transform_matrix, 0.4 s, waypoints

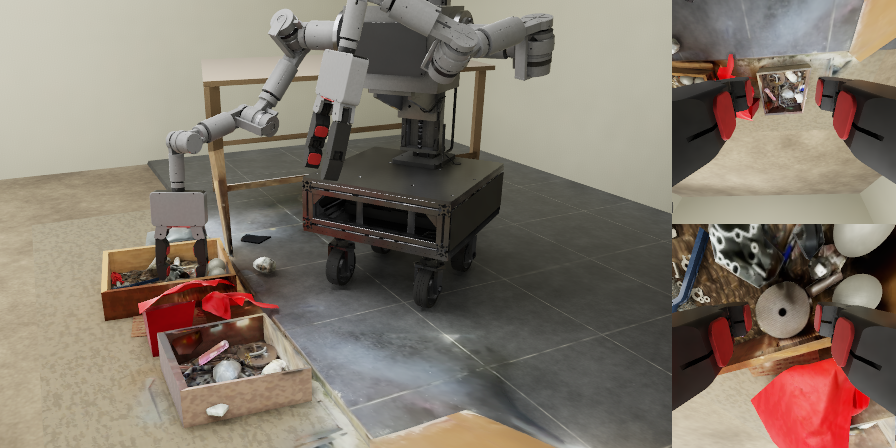R 507 -576 74, 9 5 -99, -50 87 0, 106. L 596 30 545, 20 -14 -97, 63 78 2, 106. Base. Camera 1879 839 949, -81 -48 -34, -51 86 0
right matrix: -0.864 -0.496 0.091 0.507 -0.493 0.868 0.053 -0.576 -0.105 0.001 -0.994 0.074; gripper: 0.106
left matrix: -0.751 0.631 0.196 0.596 0.615 0.776 -0.139 0.030 -0.240 0.016 -0.971 0.545; gripper: 0.106
base: 0.000 0.000 0.000

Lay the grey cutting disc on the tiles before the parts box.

right matrix: -0.864 -0.496 0.090 0.509 -0.493 0.868 0.053 -0.574 -0.105 0.002 -0.995 0.050
